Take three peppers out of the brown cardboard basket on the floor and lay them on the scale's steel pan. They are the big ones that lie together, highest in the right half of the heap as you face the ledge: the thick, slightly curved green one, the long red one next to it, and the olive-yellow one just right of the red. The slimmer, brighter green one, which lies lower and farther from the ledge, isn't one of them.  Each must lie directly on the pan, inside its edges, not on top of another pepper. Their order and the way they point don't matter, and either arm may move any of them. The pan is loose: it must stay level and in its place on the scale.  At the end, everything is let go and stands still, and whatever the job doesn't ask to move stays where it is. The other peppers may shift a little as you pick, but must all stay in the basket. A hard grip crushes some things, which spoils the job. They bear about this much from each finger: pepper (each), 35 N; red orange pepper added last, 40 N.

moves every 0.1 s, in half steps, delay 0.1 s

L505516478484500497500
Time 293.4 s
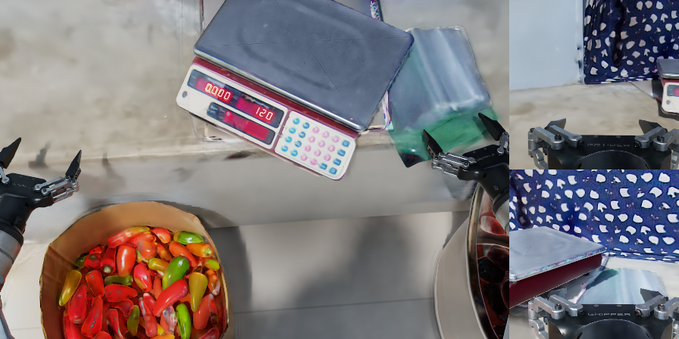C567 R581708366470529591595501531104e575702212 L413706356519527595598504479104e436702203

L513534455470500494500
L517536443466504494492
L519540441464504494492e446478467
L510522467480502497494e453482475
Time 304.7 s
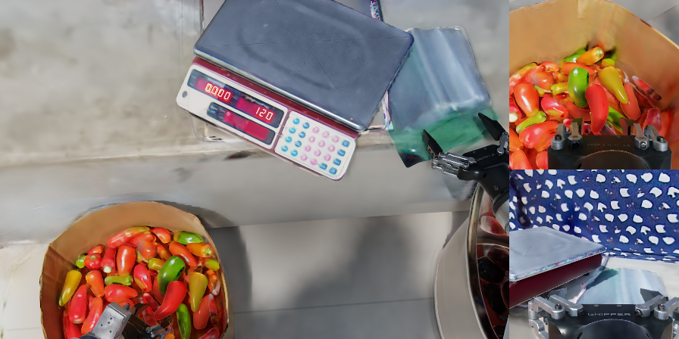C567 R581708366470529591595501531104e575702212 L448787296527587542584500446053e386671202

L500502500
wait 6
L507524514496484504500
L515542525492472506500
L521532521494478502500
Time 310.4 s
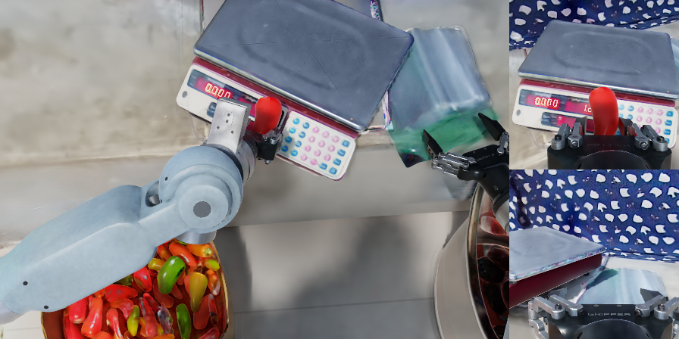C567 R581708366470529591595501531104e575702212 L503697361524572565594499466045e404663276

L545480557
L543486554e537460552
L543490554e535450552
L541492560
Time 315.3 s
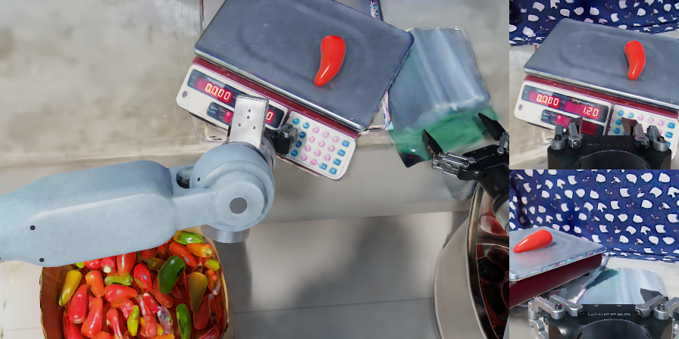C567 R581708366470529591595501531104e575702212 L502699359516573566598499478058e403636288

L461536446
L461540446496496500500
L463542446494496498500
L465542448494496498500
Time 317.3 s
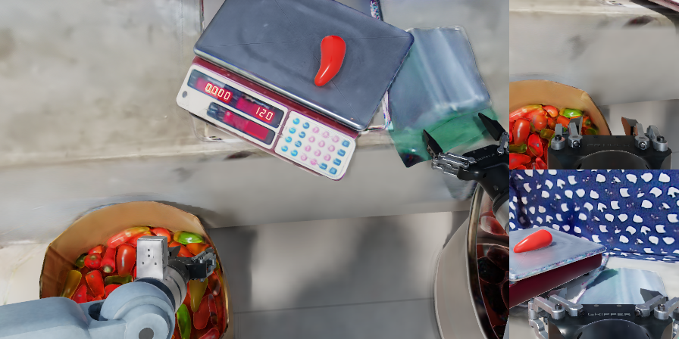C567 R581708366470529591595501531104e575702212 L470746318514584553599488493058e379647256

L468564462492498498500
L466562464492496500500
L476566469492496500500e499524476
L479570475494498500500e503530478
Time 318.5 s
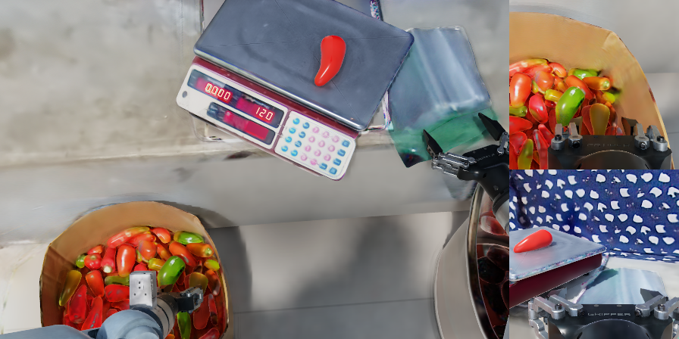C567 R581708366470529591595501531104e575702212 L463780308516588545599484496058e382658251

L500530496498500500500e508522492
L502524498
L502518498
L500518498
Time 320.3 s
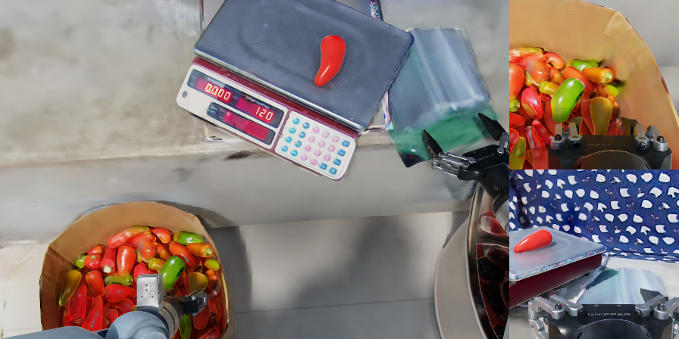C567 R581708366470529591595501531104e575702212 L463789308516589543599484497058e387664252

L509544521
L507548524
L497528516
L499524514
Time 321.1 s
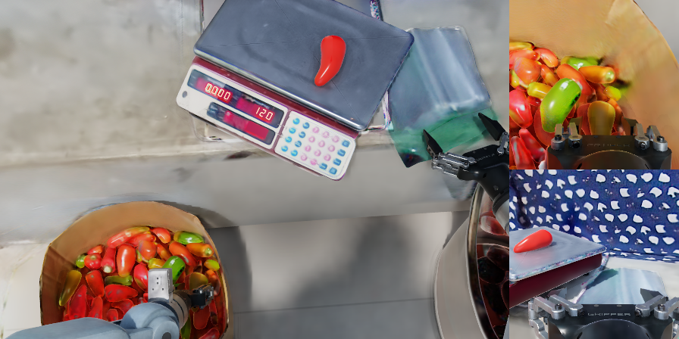C567 R581708366470529591595501531104e575702212 L466801313516589543599484496058e393671255

L502514508
L501512510e510514495
L502512508e508514492
L502512508
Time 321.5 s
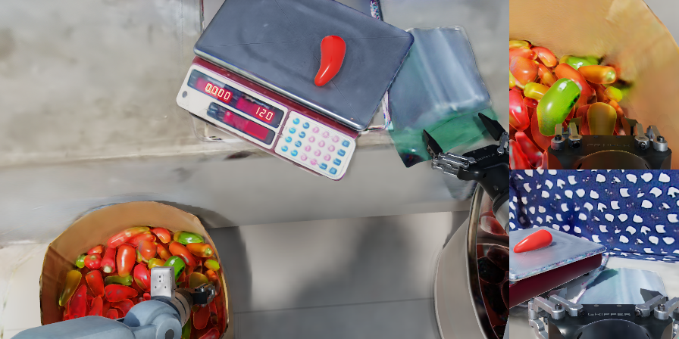C567 R581708366470529591595501531104e575702212 L466804314516589543599484497058e395673255

L502506504500500500494
L500502504500500500494
L500500502500500500487
L500500502500498500487
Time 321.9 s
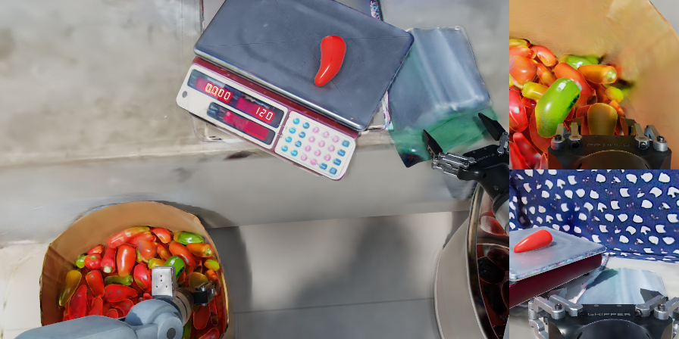C567 R581708366470529591595501531104e575702212 L466805315516589543599484497051e396674255

L500498502500498500487
L500498502502500500487
L500498502502500500487
L500500502500500500494
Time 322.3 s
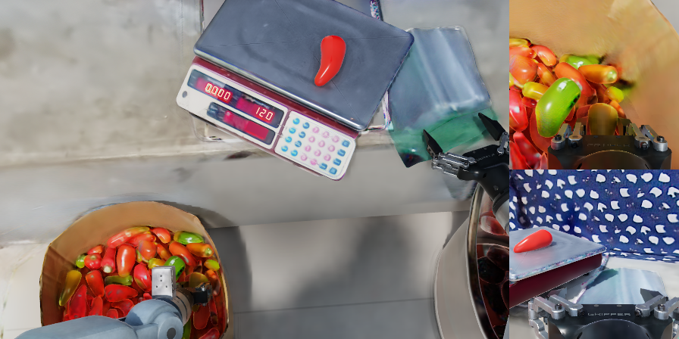C567 R581708366470529591595501531104e575702212 L466805315516589543599484497043e396674255

L500500502500500500494
L500500502500500500494
L500500502500500500504
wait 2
L498452502
L496404502
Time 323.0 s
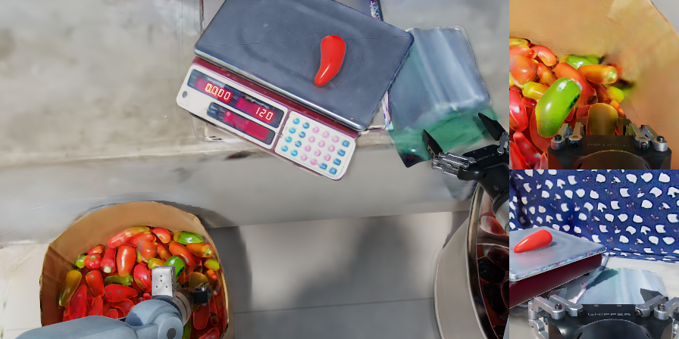C567 R581708366470529591595501531104e575702212 L466802314515589543599485497043e394671254

L502376504
L512374503
L515376511504502498500e461462476
L519378521506502500500e469472476
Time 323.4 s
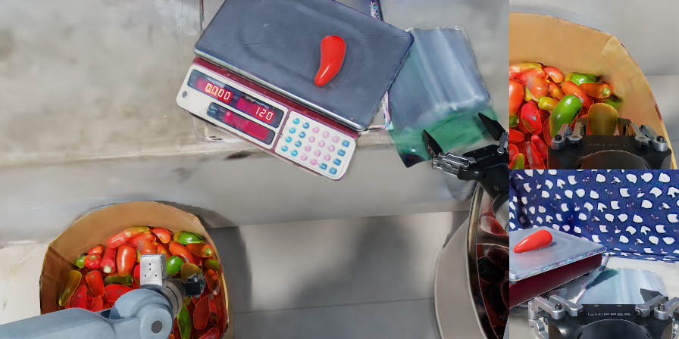C567 R581708366470529591595501531104e575702212 L464781316514589543599485497043e386663253

L528384532508504500500
L532388540508504500500
L535392554512504503500
L537396560514506503500
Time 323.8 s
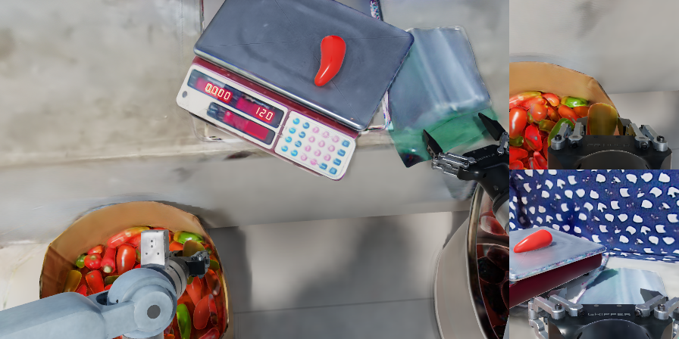C567 R581708366470529591595501531104e575702212 L468759323513587548599488495043e383658253

L543398560512506503500e513500523
L540398564514506503500e515504525
L542400564514506501500
L539402560514506503500
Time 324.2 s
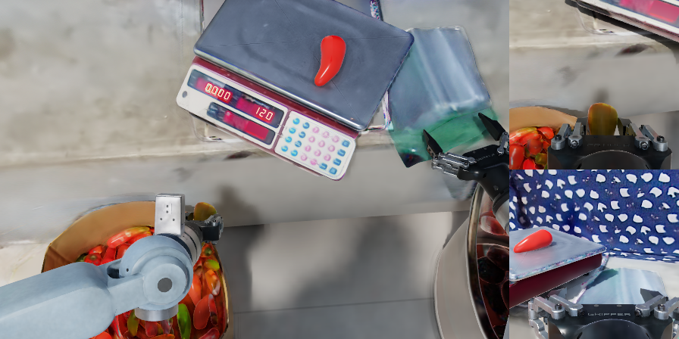C567 R581708366470529591595501531104e575702212 L476740335513583554599491490043e385657258

L538398564514506503500
L539400562514506503500
L538402568514506503500e528496542
L540406568512506503500e532494544
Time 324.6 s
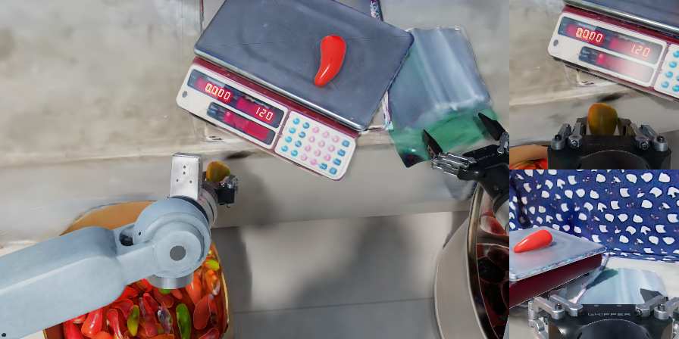C567 R581708366470529591595501531104e575702212 L483721348513578561599495485043e390655267

L538410574508504500500
L538414578508504500500
L537422582506504500500
L540434580
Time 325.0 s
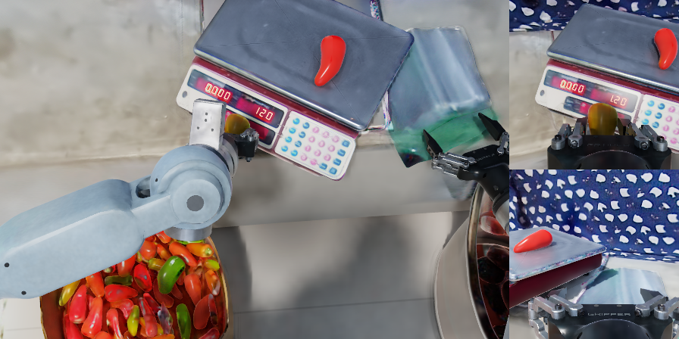C567 R581708366470529591595501531104e575702212 L492704362515575564598496481043e397652277

L534450578498500498500e541450556
L530464570496500498500e535444550
L520472563498500500500
L525484561494502500500
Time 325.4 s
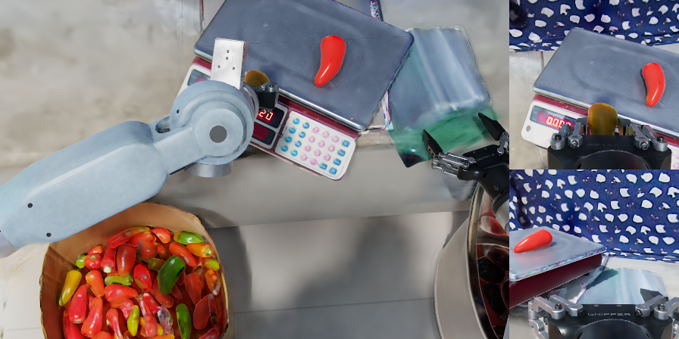C567 R581708366470529591595501531104e575702212 L499694376518576563598494479043e406644288

L528494564490500497500
L526492566490498497500e546448541
L526496564488500497500e548440541
L522496571488500499500
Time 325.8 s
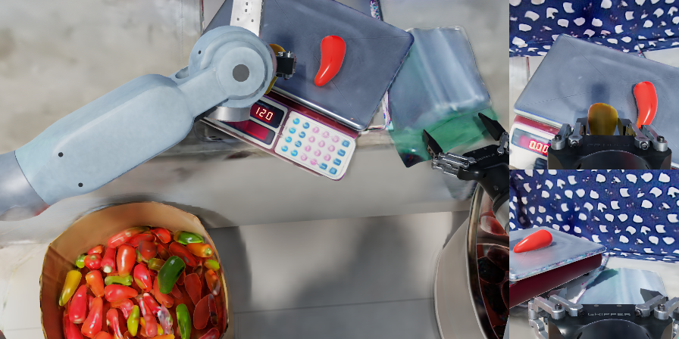C567 R581708366470529591595501531104e575702212 L507693387521580557597490478043e416638295

L520502567488498497500
L521512561488498497500
L517518555490498497500e559458525
L515518549492498498500e553454521
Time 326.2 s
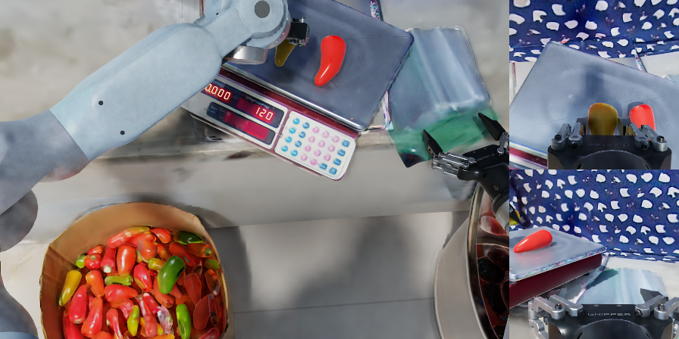C567 R581708366470529591595501531104e575702212 L514694399524584549597486478043e428632302

L500512542496498502500
L497520524
L495526510
L498528502e508478504
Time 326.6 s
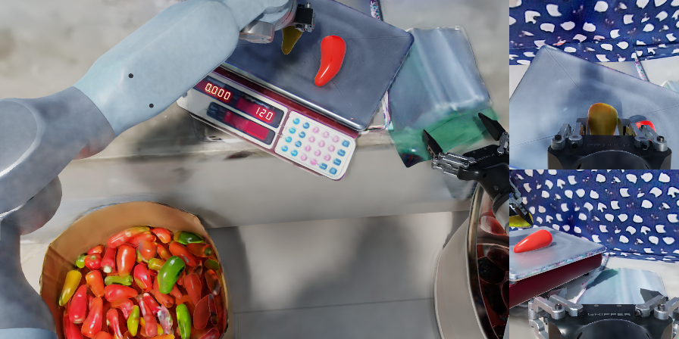C567 R581708366470529591595501531104e575702212 L515696405524585547597485479043e435626304

L500524500498500500500e510470505
L494514506
L494514506
L500518504
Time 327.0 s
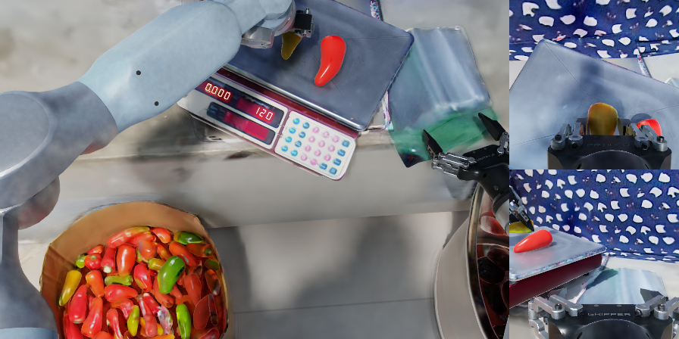C567 R581708366470529591595501531104e575702212 L515700406524585547597484479043e437623305

L500522502e512486503
L498516500e510478503
L492504502500500502515
L496498502500500500515
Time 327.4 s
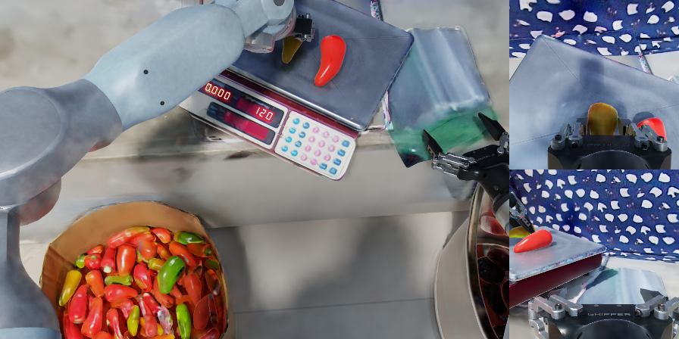C567 R581708366470529591595501531104e575702212 L516703406524585546596484479044e438622305

L498502500500500500512
hold
hold
hold
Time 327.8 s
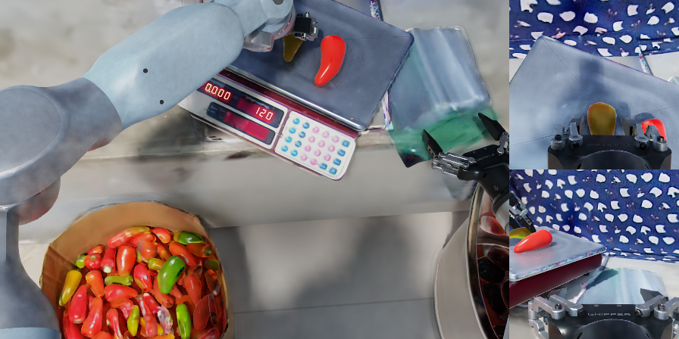C567 R581708366470529591595501531104e575702212 L516703406524585546596484479057e437620305

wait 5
L493456488
L485410475
L474414462508502500500
L469454448510504503500
L469488438506506504500
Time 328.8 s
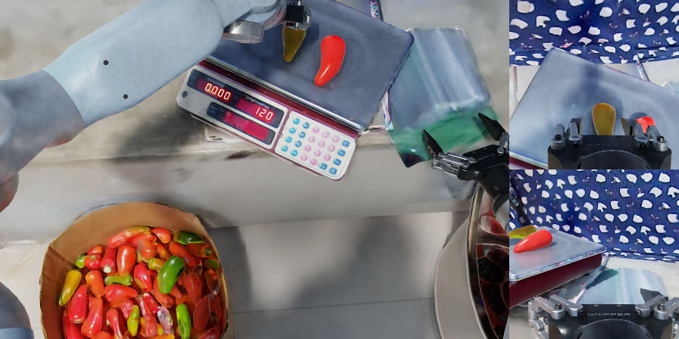C567 R581708366470529591595501531104e575702212 L509691400523584549597486479057e426614302

L471494440508506504500e439470475
L463502440510504505500e438472470
L461508438508504504500
L463510438508504504500
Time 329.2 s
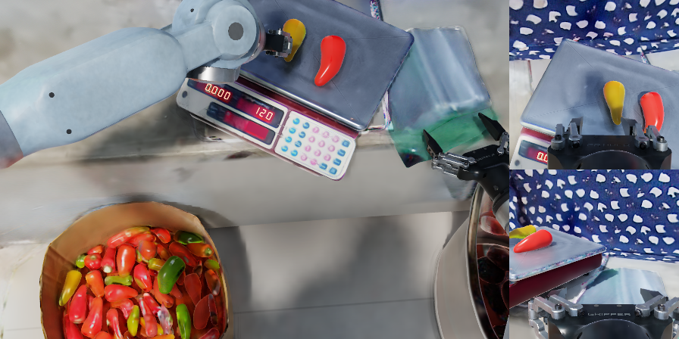C567 R581708366470529591595501531104e575702212 L501691389522581554597490476057e413611296

L463510438508504502500
L465512438508506502500
L463516440506504504500
L463520438506504504500
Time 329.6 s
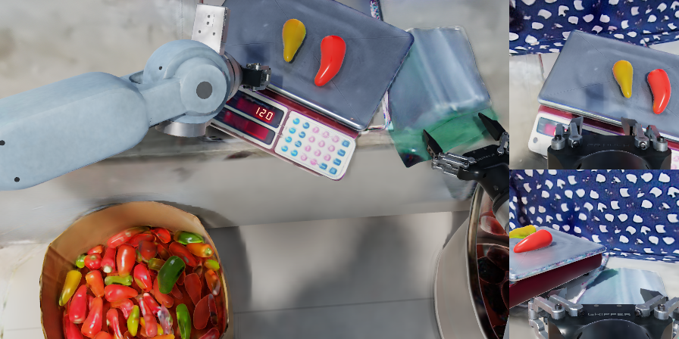C567 R581708366470529591595501531104e575702212 L494693379522579558596493474057e403611290

L465520442506504502500
L463526440504504502500
L463530440504504502500
L465532442504504502500
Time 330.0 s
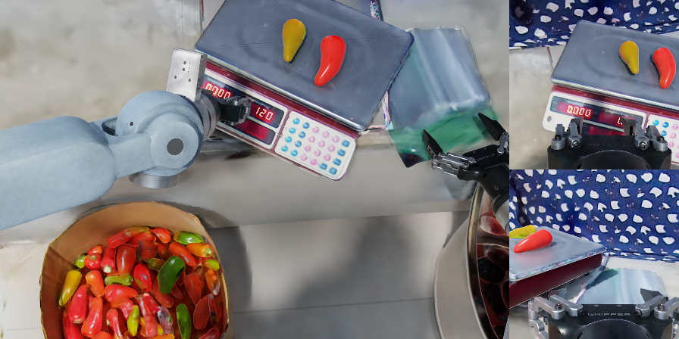C567 R581708366470529591595501531104e575702212 L486696368521576561596496472057e393612283

L467536444
L465538444500504502500
L465538446502504502500e462528456
L467542446e464530456
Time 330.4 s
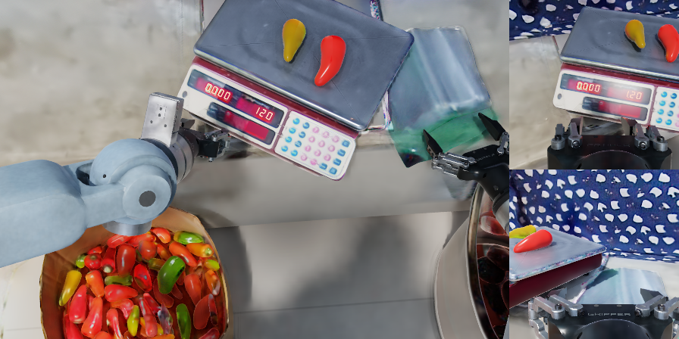C567 R581708366470529591595501531104e575702212 L477704357521575563595499469057e385615273

L469546446500502500500
L471544450
L469548450498504502500
L469550452
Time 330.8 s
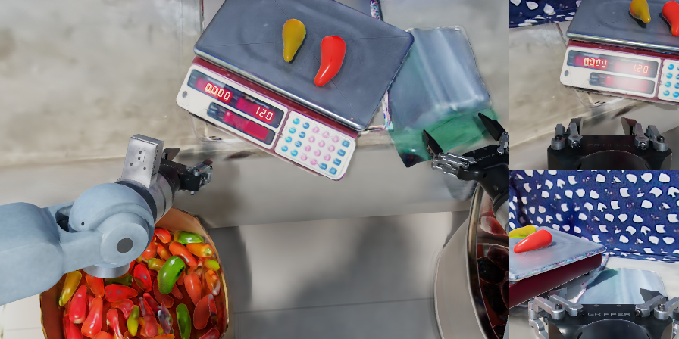C567 R581708366470529591595501531104e575702212 L472711349522574563595499468057e379619266

L469550454
L473554454496502502500
L472558456e484526465
L470556460e484528465
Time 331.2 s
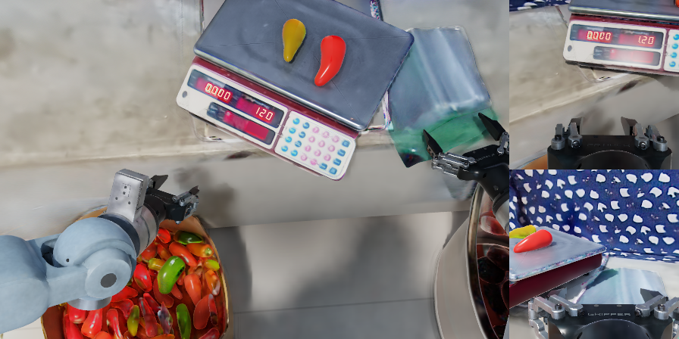C567 R581708366470529591595501531104e575702212 L465722339523575562594501465057e375623259

L472558460496502500500
L472558460
L466558464496500502500
L468560462496500502500
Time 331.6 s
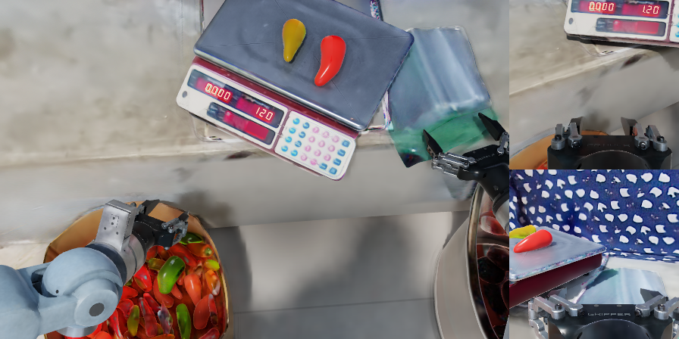C567 R581708366470529591595501531104e575702212 L461731333524576561593500464057e373626254

L468560464496502502500
L466562462
L466558464496500504500e493520478
L466560462e495522478
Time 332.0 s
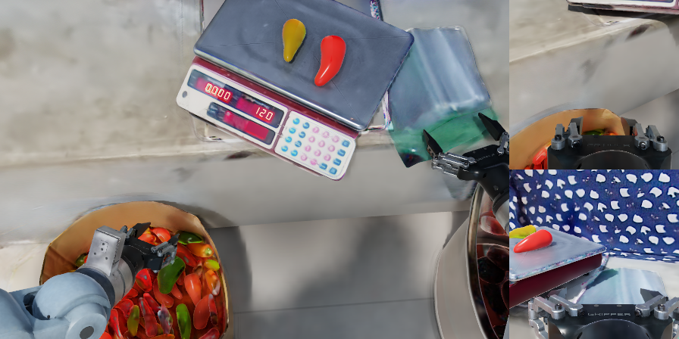C567 R581708366470529591595501531104e575702212 L455742325524577559593500462057e372629251

L468558464496502502500
L468560466
L468564466
L470564464496502502500
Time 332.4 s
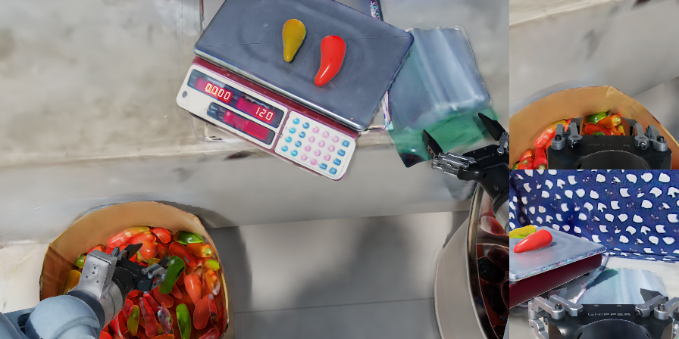C567 R581708366470529591595501531104e575702212 L449755318524578558592500461057e372633248

L478568471494502504500
L479570479
L485568479e510540505
L487574483496502502500e514544505
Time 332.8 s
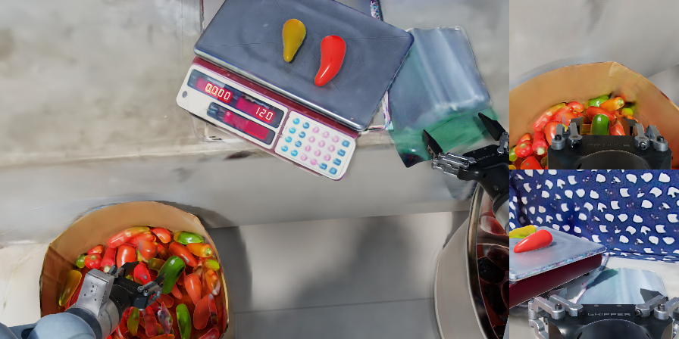C567 R581708366470529591595501531104e575702212 L446766313524579556592500460057e373637250

L494574492
L496566500498500504500
L494544498
L498534504
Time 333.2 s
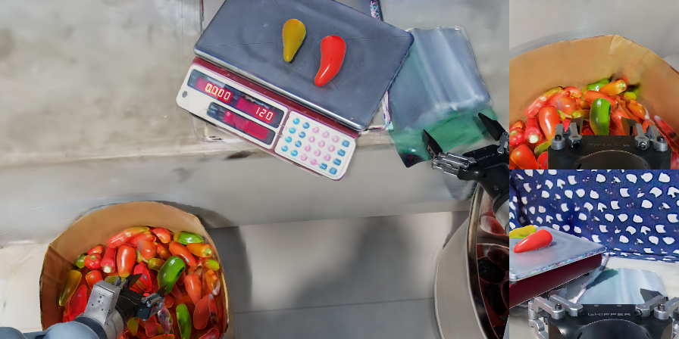C567 R581708366470529591595501531104e575702212 L446780310524581553591500459057e377646253

L500536506
L502534504
L500528504
L500522504498498500500
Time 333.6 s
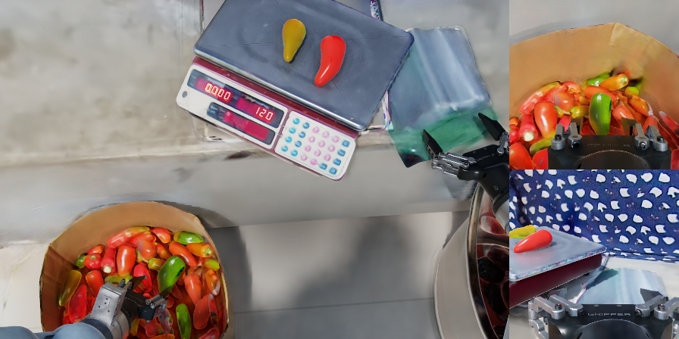C567 R581708366470529591595501531104e575702212 L446786311523581553591500459057e380650254

L500518504e506516496
L500516504e504516494
L500518502
L502518504
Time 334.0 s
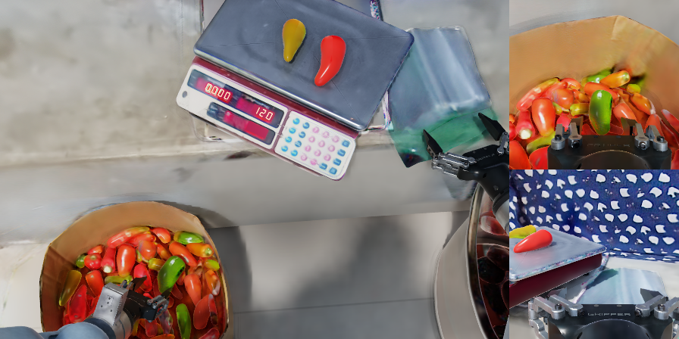C567 R581708366470529591595501531104e575702212 L446789311523582553592500460057e381652254

L502514506
L500508504
hold
hold
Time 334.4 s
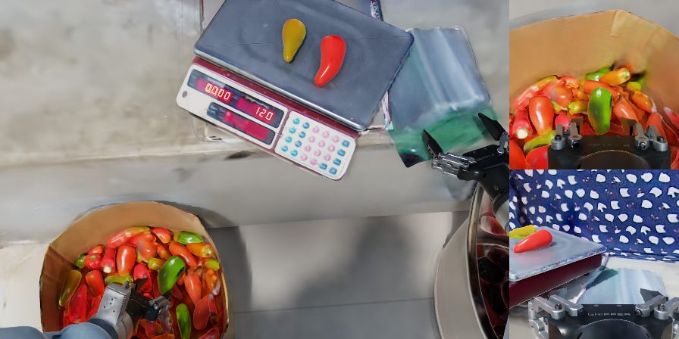C567 R581708366470529591595501531104e575702212 L447791311523582553592500460057e382654255

hold
hold
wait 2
L505522514500502502500
L511542525500504502500
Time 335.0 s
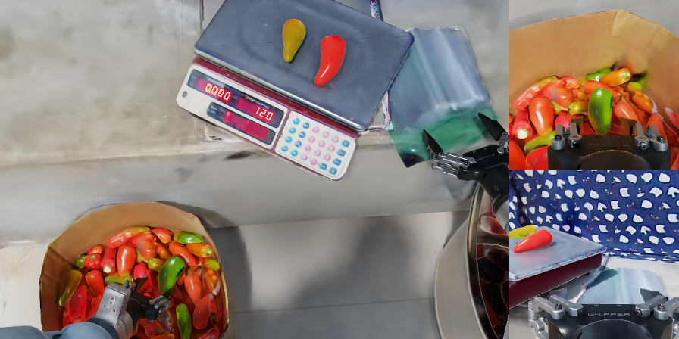C567 R581708366470529591595501531104e575702212 L447792312523582553592500460057e382655256

L510544529500506500500
L497528516
L495522514
L501524512
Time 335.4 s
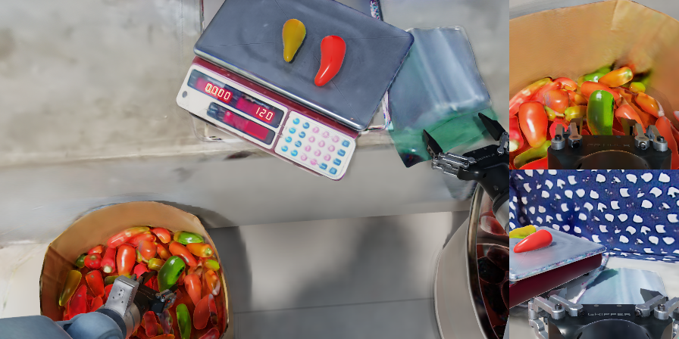C567 R581708366470529591595501531104e575702212 L449799316525582552590500457057e387659259

L505522514500502500500
L499518512
L499514510
L502514508500502502500
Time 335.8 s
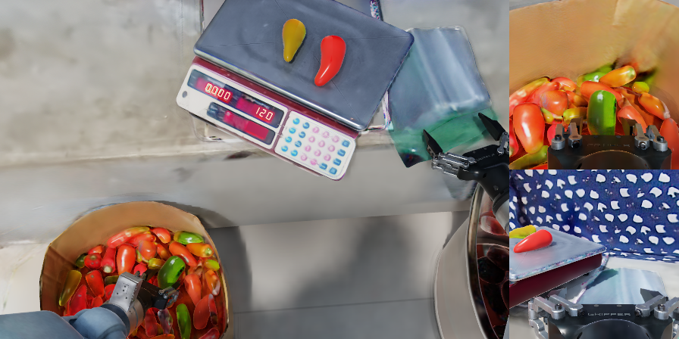C567 R581708366470529591595501531104e575702212 L450803318525582552590500457057e390662260

L502514508
L502514508e506512494
L500512506e504512492
L500506502500500500494
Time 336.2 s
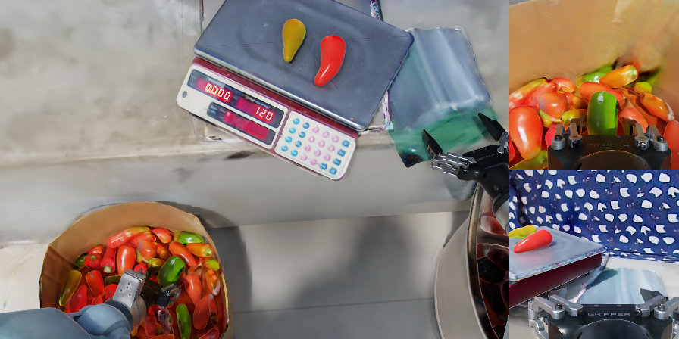C567 R581708366470529591595501531104e575702212 L450805320525582552590500456057e392664261

L500502500500502500494
L500502500500502500487
L498502500500500500487
L498500500500500500487
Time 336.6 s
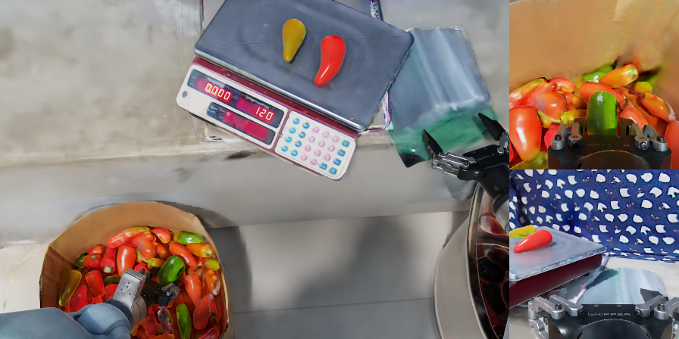C567 R581708366470529591595501531104e575702212 L450806320526582552590500456047e392665260

L498500500500500500487
L498500500500500500494
L498500500500500500494
L498500500500500500494
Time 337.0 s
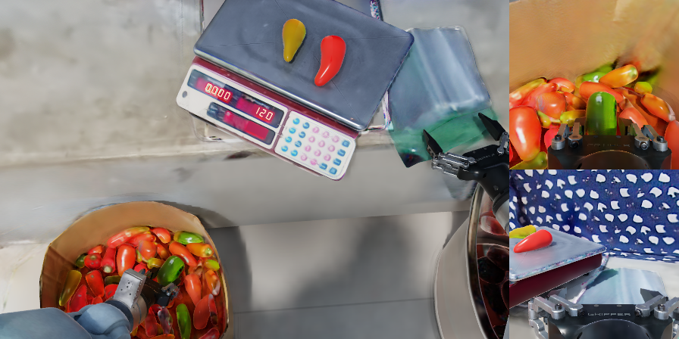C567 R581708366470529591595501531104e575702212 L450806320526582552590500456047e392665260

L498500500500500500504
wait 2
L498452500
L496404500
L504374506
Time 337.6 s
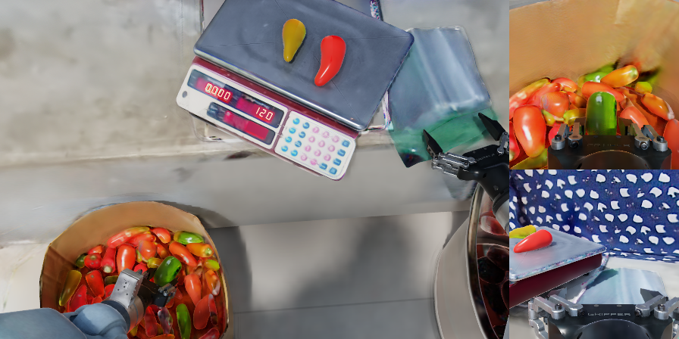C567 R581708366470529591595501531104e575702212 L447798320524582551590501456047e387659258

L516372503
L520372509e450440455
L523374519e457450452
L530374538506498494500
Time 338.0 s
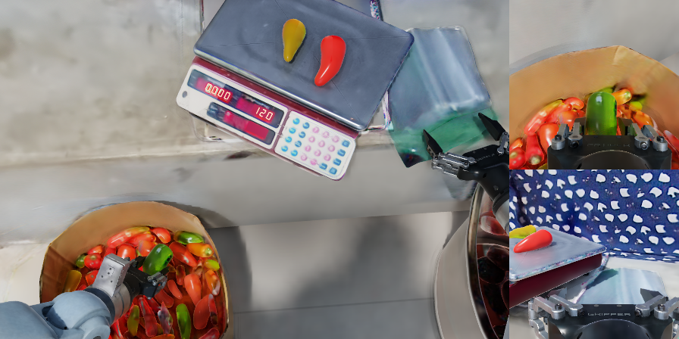C567 R581708366470529591595501531104e575702212 L448777321524583551590501456047e378647253

L534378544508498494500
L537384552506498494500
L541388558508498496500
L542388564510496497500
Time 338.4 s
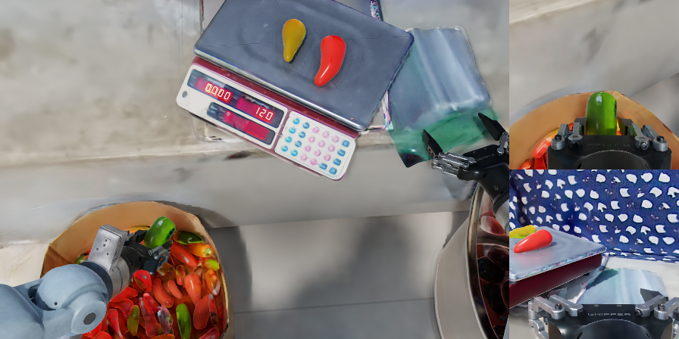C567 R581708366470529591595501531104e575702212 L453754329525580554591500458047e373639249

L543392560508498494500e500494502
L541390562508498494500e500496504
L537392562508496496500
L541392562508498496500
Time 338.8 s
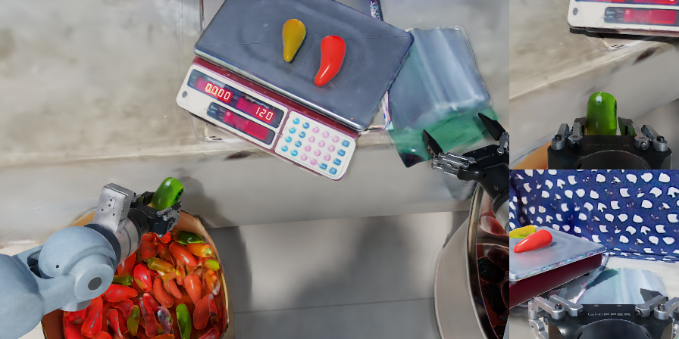C567 R581708366470529591595501531104e575702212 L459734341525577559592500461047e373637250

L542388564508498496500
L540392568508498498500
L544396571508498498500
L546404577506498500500
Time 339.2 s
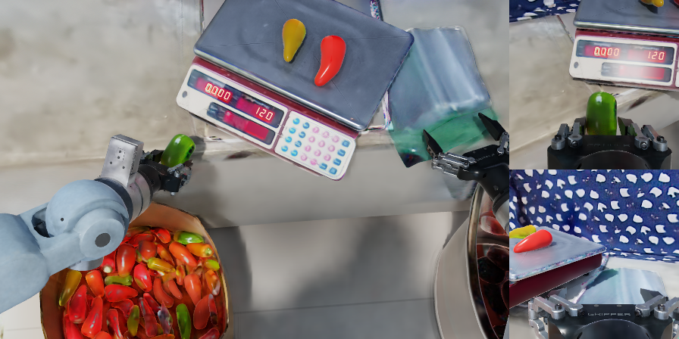C567 R581708366470529591595501531104e575702212 L466714354524575562593500463047e376634257

L543410583
L545420589504498504500
L539432590502496506500
L540450578500498506500
